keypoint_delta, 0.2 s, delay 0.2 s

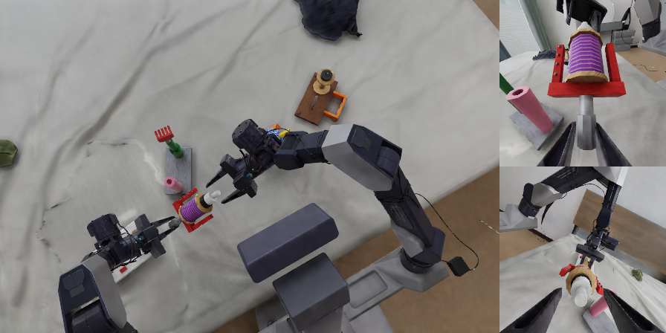R -83 849 119, -75 46 -48, -66 -40 64, 55. L -218 948 41, 67 58 46, 52 7 -85, 21. Camera 1070, 0 98 21, 100 0 0

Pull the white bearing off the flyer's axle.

R490511493498497501504502495 L500500500489499518511501482
